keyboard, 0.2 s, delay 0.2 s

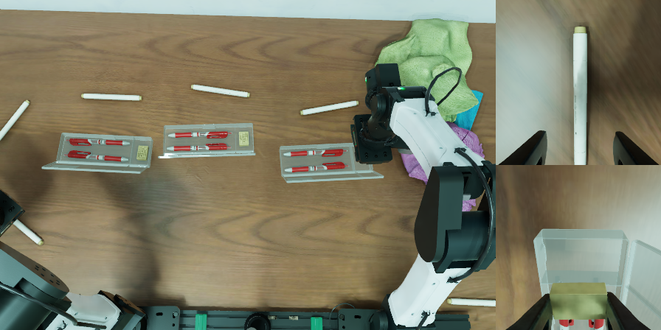R 269 873 328, -1 100 3, 6 3 -100, 33. L -479 863 169, -19 97 15, 61 0 79, 43. Camera 930, 2 95 32, 100 -2 0

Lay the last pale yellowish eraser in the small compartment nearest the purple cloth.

R> d7 f8 k1 x33 L> f13 w2 x12
